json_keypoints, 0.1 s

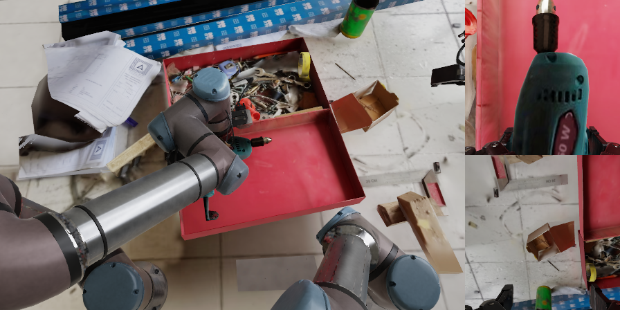R 370 -388 414, 48 -2 -88, 4 100 0, 87. L 366 94 89, -8 -1 -100, -98 -16 8, 83. Camera 3 56 944, 38 0 -92, -2 -100 -1
{"right": {"points": [313.4, -385.3, 519.8, 368.5, -441.4, 414.4, 372.5, -334.2, 414.0]}, "left": {"points": [375.9, 95.1, 209.1, 316.0, 86.2, 93.5, 417.0, 102.2, 85.4]}}

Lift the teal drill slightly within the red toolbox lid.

{"left": {"points": [375.8, 94.9, 204.0, 335.6, 89.1, 86.8, 397.3, 98.9, 81.9]}}
